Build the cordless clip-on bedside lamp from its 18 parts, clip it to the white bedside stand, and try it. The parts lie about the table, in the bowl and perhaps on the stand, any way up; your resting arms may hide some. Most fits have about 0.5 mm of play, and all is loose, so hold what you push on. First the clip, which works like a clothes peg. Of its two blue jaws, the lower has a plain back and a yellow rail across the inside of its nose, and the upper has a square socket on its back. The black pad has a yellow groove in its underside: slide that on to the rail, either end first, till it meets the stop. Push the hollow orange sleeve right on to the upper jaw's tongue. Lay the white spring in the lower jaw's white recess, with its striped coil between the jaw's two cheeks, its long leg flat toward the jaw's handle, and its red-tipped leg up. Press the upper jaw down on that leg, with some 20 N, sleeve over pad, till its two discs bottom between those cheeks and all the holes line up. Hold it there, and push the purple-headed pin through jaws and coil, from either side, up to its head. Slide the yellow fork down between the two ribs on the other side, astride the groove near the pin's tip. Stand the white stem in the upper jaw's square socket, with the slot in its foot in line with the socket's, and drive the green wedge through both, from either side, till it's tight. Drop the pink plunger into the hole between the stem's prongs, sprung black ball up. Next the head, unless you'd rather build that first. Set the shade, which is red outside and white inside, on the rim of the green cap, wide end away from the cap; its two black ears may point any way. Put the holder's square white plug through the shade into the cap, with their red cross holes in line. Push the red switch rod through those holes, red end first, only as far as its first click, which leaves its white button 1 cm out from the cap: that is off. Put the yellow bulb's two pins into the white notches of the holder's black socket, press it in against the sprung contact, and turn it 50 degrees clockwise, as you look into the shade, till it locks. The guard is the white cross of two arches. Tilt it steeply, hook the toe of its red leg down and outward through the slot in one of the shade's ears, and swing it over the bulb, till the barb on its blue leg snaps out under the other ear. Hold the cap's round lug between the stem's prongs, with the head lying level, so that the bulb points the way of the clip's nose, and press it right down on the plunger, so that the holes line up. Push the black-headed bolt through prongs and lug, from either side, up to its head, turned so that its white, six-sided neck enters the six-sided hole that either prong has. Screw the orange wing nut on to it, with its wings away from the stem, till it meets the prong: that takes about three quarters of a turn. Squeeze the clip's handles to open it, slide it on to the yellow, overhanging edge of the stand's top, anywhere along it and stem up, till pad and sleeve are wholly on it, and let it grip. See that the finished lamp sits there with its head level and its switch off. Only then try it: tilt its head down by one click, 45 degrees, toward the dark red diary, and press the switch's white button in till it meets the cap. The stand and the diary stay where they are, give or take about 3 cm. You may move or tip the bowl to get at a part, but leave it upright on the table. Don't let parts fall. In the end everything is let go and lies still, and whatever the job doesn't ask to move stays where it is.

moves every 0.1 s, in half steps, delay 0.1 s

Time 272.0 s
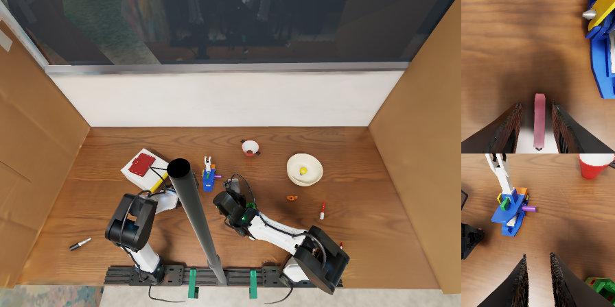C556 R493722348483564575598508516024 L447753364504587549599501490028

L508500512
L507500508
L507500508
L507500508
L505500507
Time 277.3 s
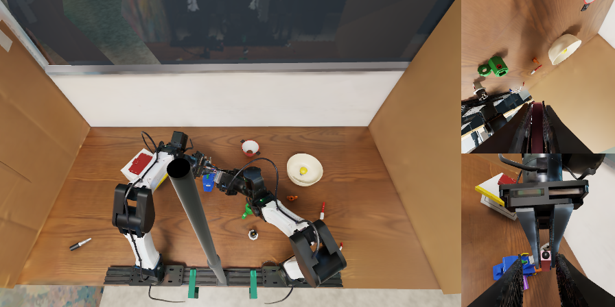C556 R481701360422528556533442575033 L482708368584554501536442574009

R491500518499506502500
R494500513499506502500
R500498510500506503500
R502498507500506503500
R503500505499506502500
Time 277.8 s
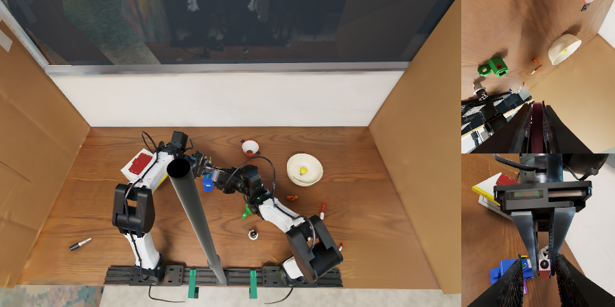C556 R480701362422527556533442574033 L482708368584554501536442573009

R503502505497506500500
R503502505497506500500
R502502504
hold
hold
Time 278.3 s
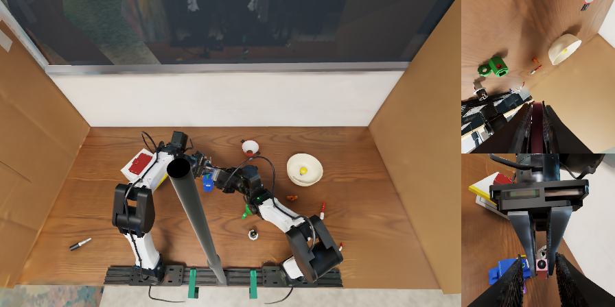C556 R480701362423527557535442574033 L482708368584554501536442573009

R502500501499502502466
R500500500500500500466
R501502498500500500489
R500500500500500500491
R501500498500500500491
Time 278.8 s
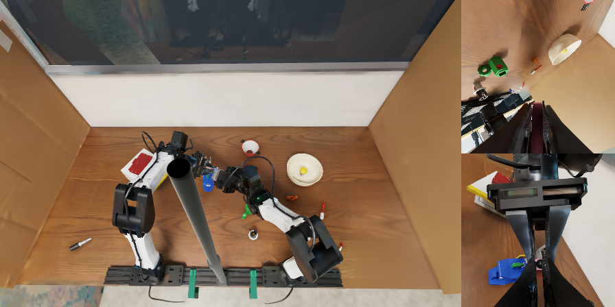C556 R480701363423528558535443574009 L482708368584554501536442573010

R501500498500500500491
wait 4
L500500500500500500517
L500500500500500500517
L500500500500500500513
hold
hold
hold
L471478510503498500500
L443456523507496501500
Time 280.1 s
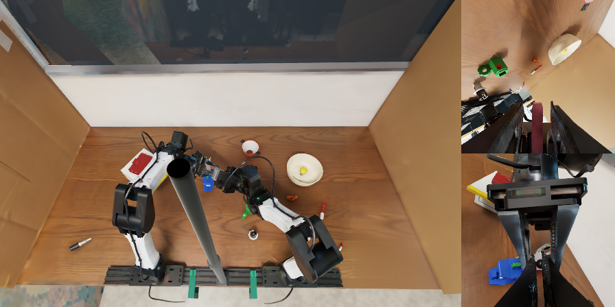C556 R480701363423528558535443574009 L481709367584554500536443574025

L443454523508498499500
L461460520512502497500
L480474502508504496500
L487480497505504497500
L486478499504502495500
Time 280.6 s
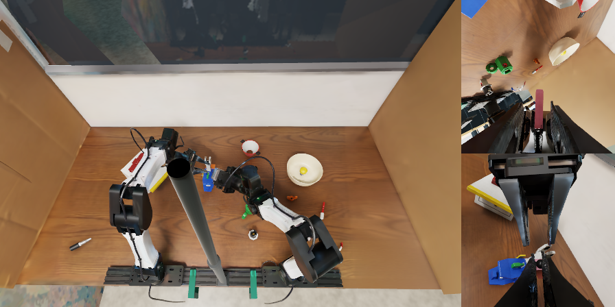C556 R480701363423528558535443574009 L473705368583555501536444574025

L484476497
L487474500505502497500
L490474502505502497500
L495474506507502495500
L498478509507500495500
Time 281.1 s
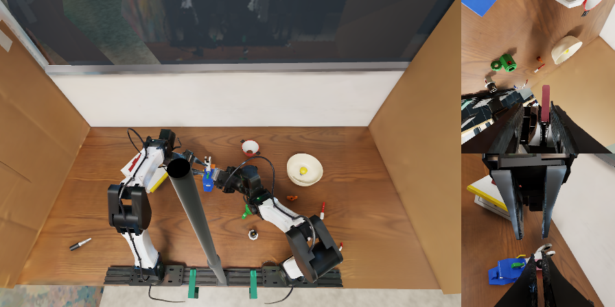C556 R480701363423528558535443574009 L471704367583555499537444574025

L498480509505500497500
L498480506
L498480506
L498484506
L499490504
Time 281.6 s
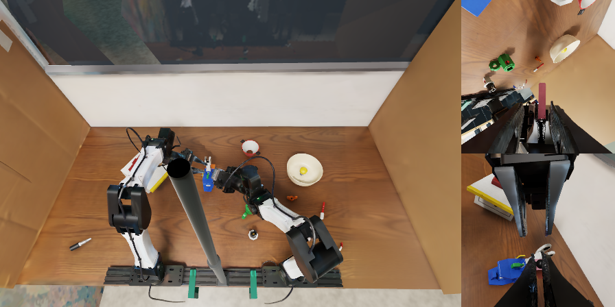C556 R480701363423527558535443574009 L471703368584554500537443573025

L499494502
hold
hold
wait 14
R495490478488494503491
R489478453476488504491
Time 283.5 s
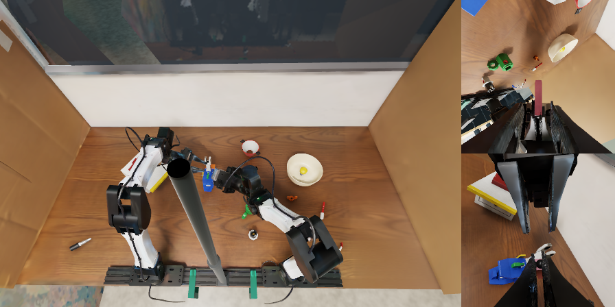C556 R481702362424530557535444575009 L471702368584554501536442573025

R485478470461484507491
R480478497453480511491
R469468545442476515491
R466464578434472519491
R461460602440470521491
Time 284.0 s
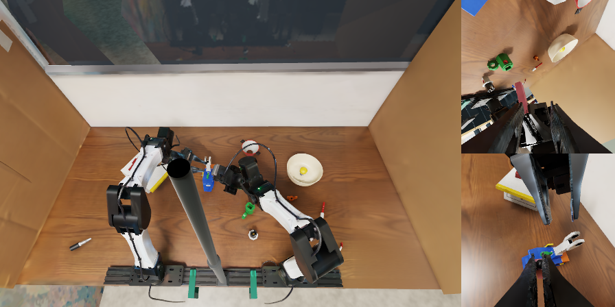C556 R480704360421549537528474592009 L471702368584554501536442573025

R461458610448468523491
R466460609460472521491
R472462608470474522491
R478466598484478520491
R482470593492482519491
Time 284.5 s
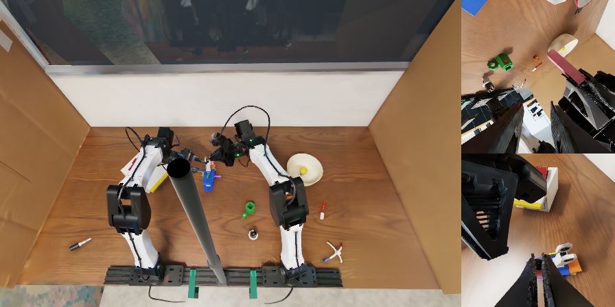C556 R475701384415553505517518597009 L471702368584554501536442573025

R482478567495484516491
R480484551499486514491
R478486534503488512491
R479486527504490511491
R485490516504492511491
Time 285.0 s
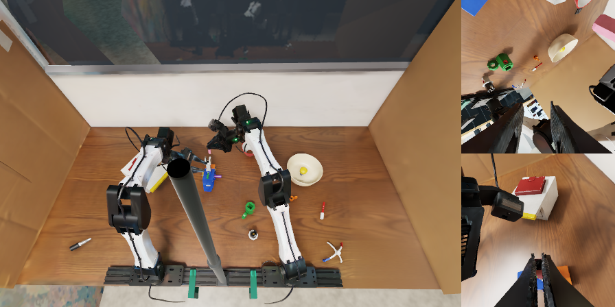C556 R472699393414551497511524596009 L471702368584554501536442573025

R487498510504492511491
R492502504502492510491
R492502501502494507491
R492504501502494507491
R493504502502494507491
